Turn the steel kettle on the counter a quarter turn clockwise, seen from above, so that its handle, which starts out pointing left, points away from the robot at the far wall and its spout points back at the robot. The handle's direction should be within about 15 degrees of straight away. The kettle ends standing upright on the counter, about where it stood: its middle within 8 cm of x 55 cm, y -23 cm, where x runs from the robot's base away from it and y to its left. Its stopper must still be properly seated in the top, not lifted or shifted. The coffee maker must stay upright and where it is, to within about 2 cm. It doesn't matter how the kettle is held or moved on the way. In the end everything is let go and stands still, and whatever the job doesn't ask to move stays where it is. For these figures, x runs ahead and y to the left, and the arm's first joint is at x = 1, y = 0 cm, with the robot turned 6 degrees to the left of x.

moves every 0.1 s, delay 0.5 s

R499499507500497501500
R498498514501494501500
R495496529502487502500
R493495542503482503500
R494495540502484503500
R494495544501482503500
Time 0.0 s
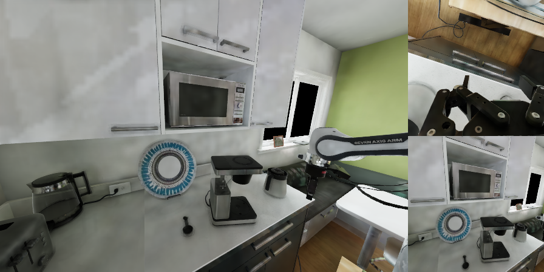C511 R633602381493599493433490426087e667515270

R493495548502480503500
R493495541501483503500
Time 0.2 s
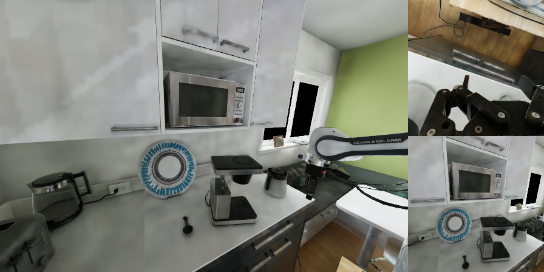C511 R633602382493600494435490424087e667514271

R493496544502482503500
R492496547502480503500
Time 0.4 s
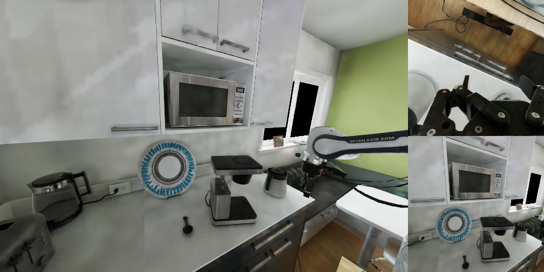C511 R632602385492600495440491420087e667513273

R493496539502483503500
R493497543502482503500
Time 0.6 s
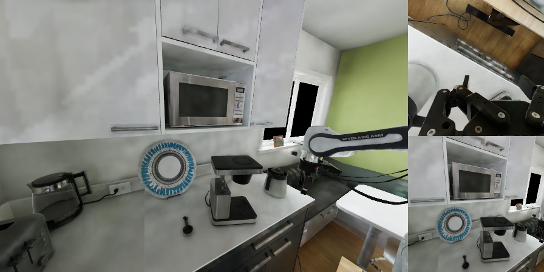C511 R631601392491599496449491414087e666511280

R492497547503479504500
R494497538502484503500
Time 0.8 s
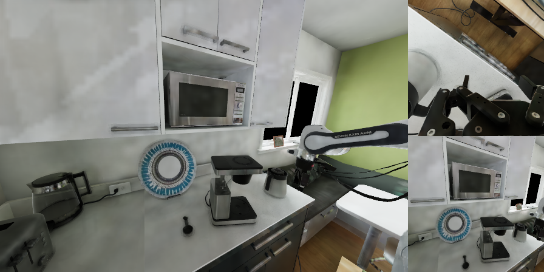C511 R630601397490599496457492410087e665510286

R494498542502482503500
R493498545503479503500
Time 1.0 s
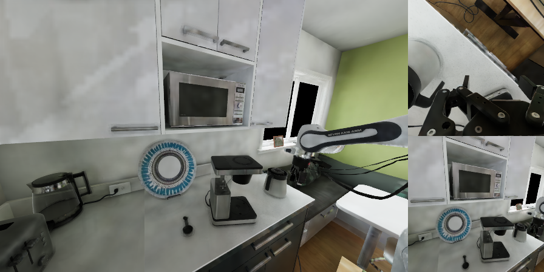C511 R629600403489599496465493407087e663508291

R492498551504476504500
R492499554504475504500
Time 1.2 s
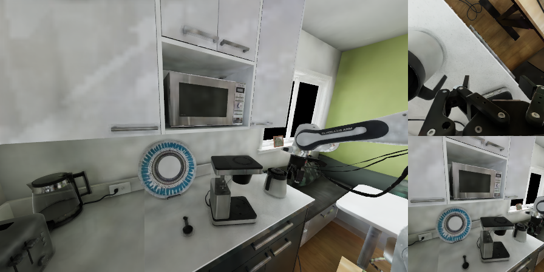C511 R628600406488599496471493405087e662508294

R493501555504474503500
R493502554504474502500
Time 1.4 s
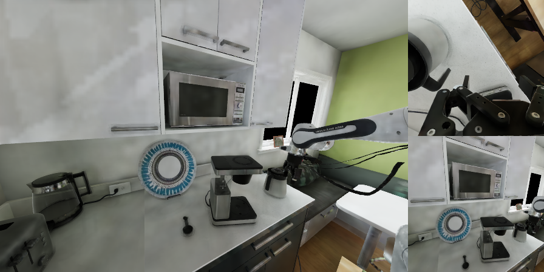C511 R627600412486599496480494402087e659507299

R495501541503481501500
R496501536502482500500
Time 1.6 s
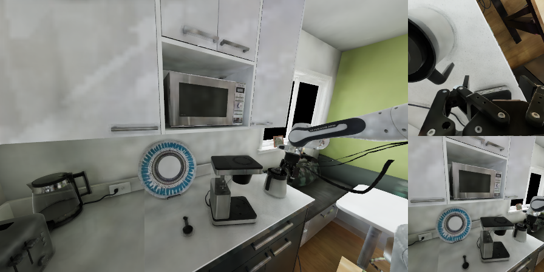C511 R626600418484599496492495400087e656506305

R496500531501482501500
R496498528501483502500
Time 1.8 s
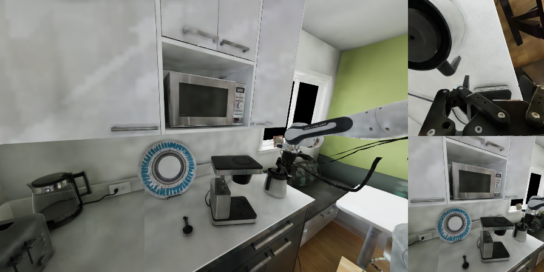C511 R625600425482598497504497400087e651506311

R498498522500487501500
R499499519500489501500
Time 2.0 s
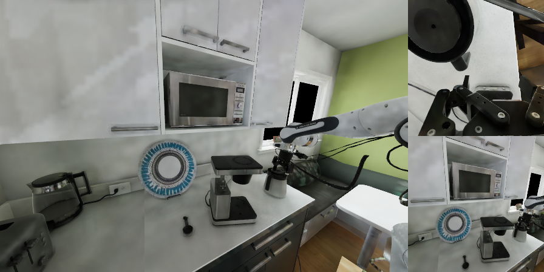C511 R624600430480598497513500401087e647507315

R500499517500490501500
R500499516500490502500
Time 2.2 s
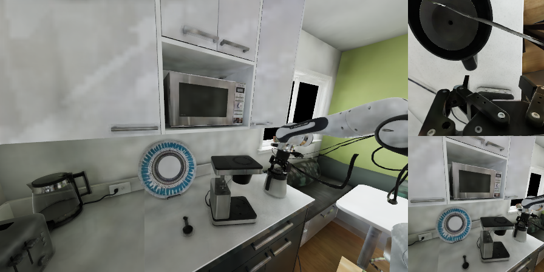C511 R623601436480598497524502403087e641508321

R500498514500491502500
R500499513500492501500
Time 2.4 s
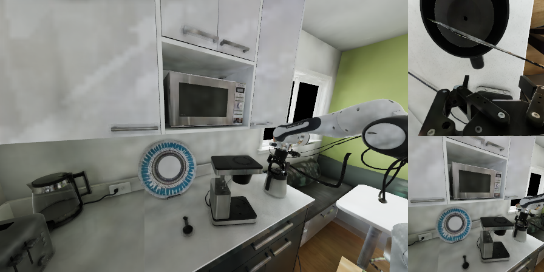C511 R622601440480598497531503405087e638509325

R499499513500492501500
R498499513500492502500
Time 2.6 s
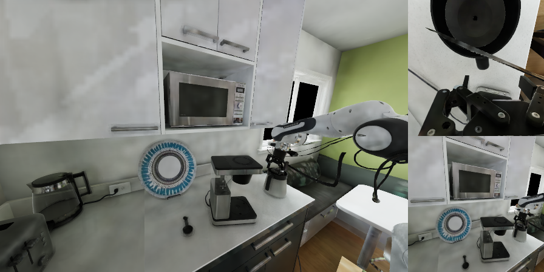C511 R621602442480598496535504407087e636510327

R498498510500493502500
R499498507499495501500
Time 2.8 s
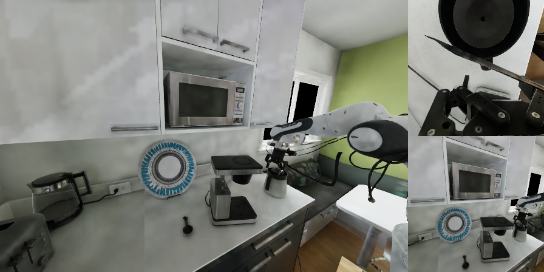C511 R621602444479598496539505408087e634511329

R499498504499497501500
R498497503
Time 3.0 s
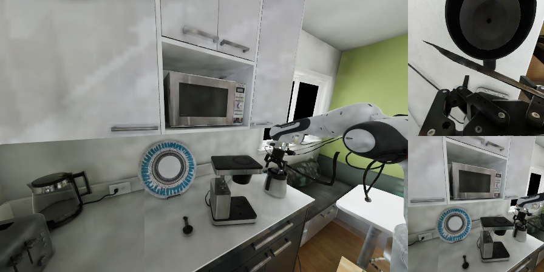C511 R621602446479598496542505409087e633512331

R498497502
R498497502
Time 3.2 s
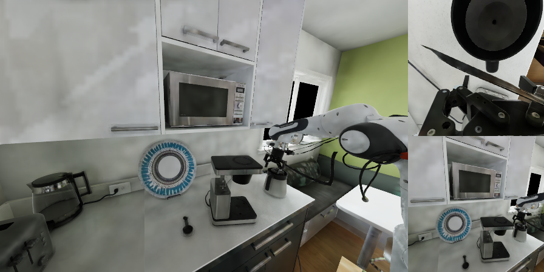C511 R621602447479598496545506411087e632513332

R498497501
R498497501
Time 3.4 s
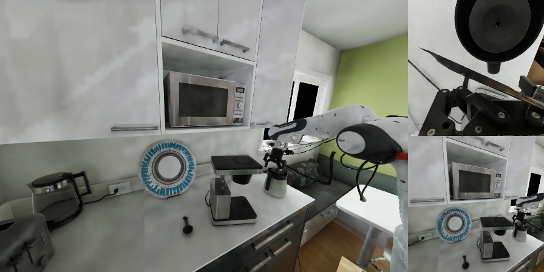C511 R621603448479598496546506412087e631513333

R499497501
R498497501
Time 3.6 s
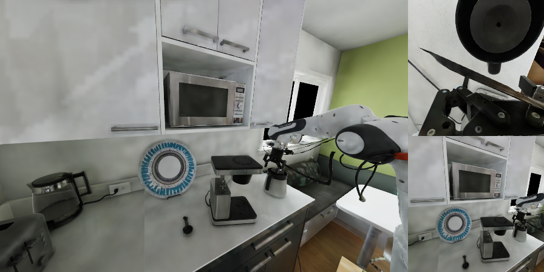C511 R621603448479598496546506412087e631513333

R498497501
R498497501
R498497501
R498497501
R499498502
R500499502
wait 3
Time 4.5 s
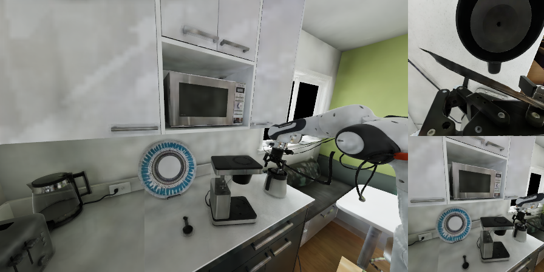C511 R621602448479598495547506412087e631513334

hold
R499511496499499499500
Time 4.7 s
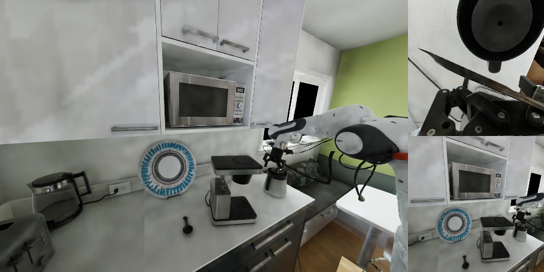C511 R621602448478597495547506412087e631514334

R499522491498497499500
R499522491498498499500
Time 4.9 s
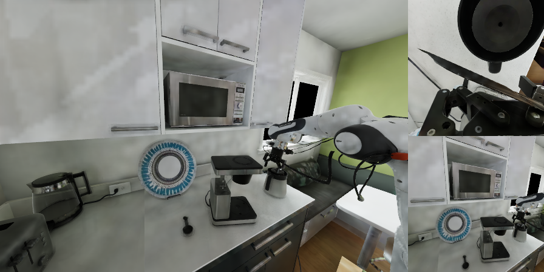C511 R621602449478597495548506412087e631514334

R499526491498498499488
R498526493498498499488
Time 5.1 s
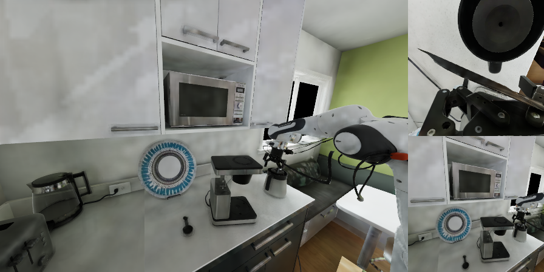C511 R621602449478597494548506412087e631514335

R498525495499498499490
R498523496
R499520498500499499500
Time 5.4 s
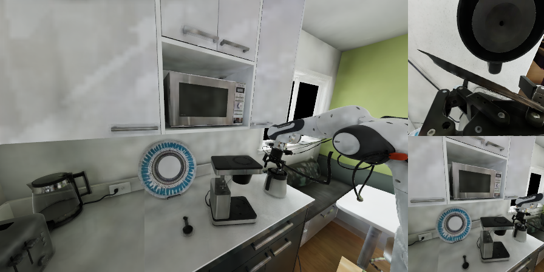C511 R621604448479597493549504413087e630514335

R499513499
R499511500502500500491
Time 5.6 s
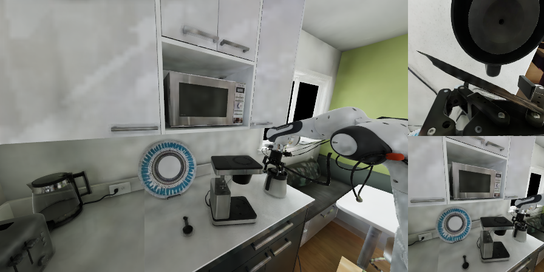C511 R620608446480597490550502414080e629515336

R499510500502500500491
R499511500503500500494
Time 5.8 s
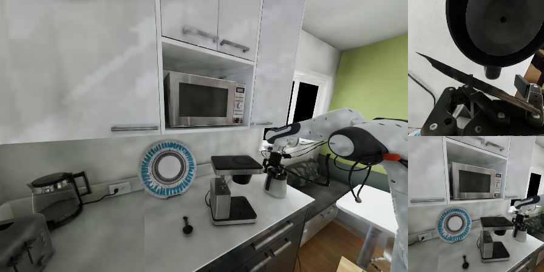C511 R620611445480597488551500414075e628516337

R499512499
R499513499
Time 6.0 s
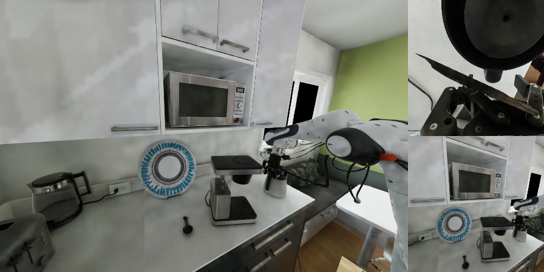C511 R620614445481597487552499415075e628516338

R499510499
R500507499
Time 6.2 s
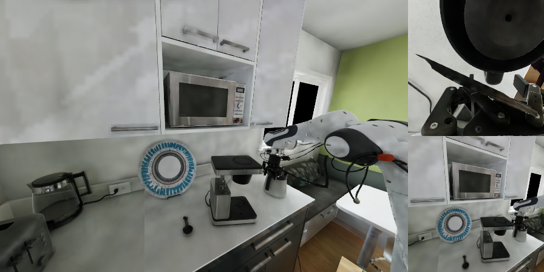C511 R619615445481597486552498415072e627517338

R500505500
R500503500
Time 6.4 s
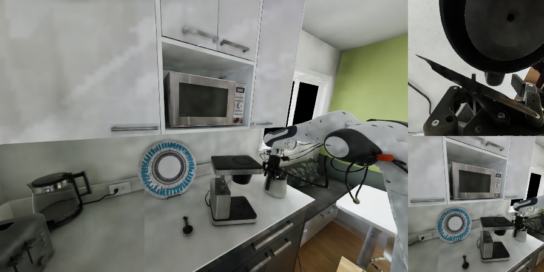C511 R619616445481597486553498415065e627517339

R500503500
R500503500
